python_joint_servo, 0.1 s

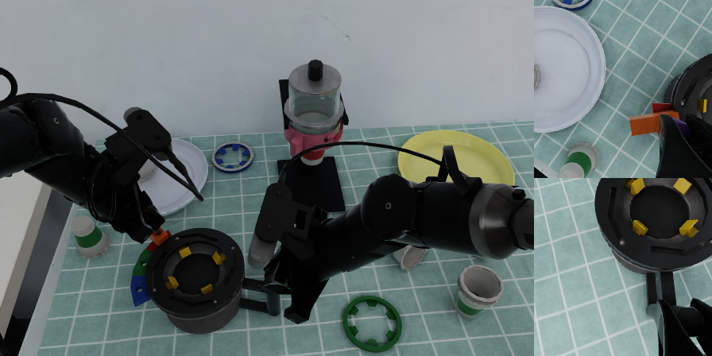R joints 39 116 -73 42 28 -68, 309 68 86, 13 60 -79, 98 -21 0, 18. L joints -4 103 -65 -24 43 63, 384 227 121, 26 -33 -91, -79 -62 0, 14. Camera 17 49 586, 68 4 -73, 1 -100 -4
right.servo_j([0.686, 2.026, -1.282, 0.729, 0.496, -1.195])
right.gripper.move(0.018)
left.servo_j([-0.069, 1.798, -1.133, -0.416, 0.748, 1.101])
left.gripper.move(0.014)

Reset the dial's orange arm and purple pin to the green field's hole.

right.servo_j([0.688, 2.024, -1.280, 0.731, 0.492, -1.187])
right.gripper.move(0.004)
left.servo_j([-0.048, 1.760, -1.083, -0.426, 0.749, 1.128])
left.gripper.move(0.003)
